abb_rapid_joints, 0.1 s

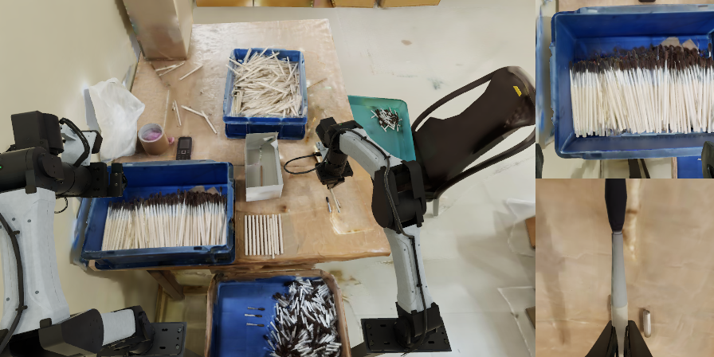R joints 17 139 118 -71 0 6, 440 -192 60, -4 -1 -100, 19 -98 1, 8. L joints 13 76 98 -84 6 11, 270 376 355, 48 0 -88, 2 -100 1, 98. Camera -112 26 950, 55 -2 -84, -2 -100 1
T_ROB_R: MoveAbsJ [17.5,139.1,117.7,-70.7,0.1,6.4], vmax, fine, tool0;
T_ROB_R: g_MoveTo 7.7;
T_ROB_L: MoveAbsJ [13.2,76.2,98.5,-84.4,6.2,10.6], vmax, fine, tool0;
T_ROB_L: g_MoveTo 98.1;

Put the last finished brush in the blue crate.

T_ROB_R: MoveAbsJ [20.1,134.7,116.9,-73.0,0.0,8.9], vmax, fine, tool0;
T_ROB_R: g_MoveTo 3.3;
T_ROB_L: g_MoveTo 98.2;
